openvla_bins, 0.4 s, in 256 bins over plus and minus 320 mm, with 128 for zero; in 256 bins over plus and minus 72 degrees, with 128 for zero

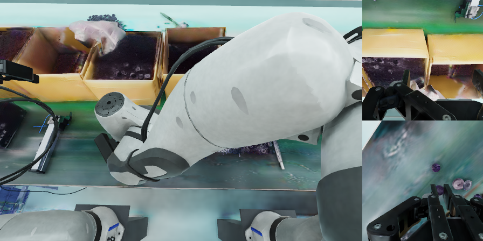R -156 120 678, 0 46 89, -59 -71 37, 14. L -405 -103 431, 1 1 100, -100 0 1, 88. Camera 713, 0 -47 -89

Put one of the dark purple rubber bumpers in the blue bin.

162 92 139 132 124 124 0 128 128 128 128 128 128 255
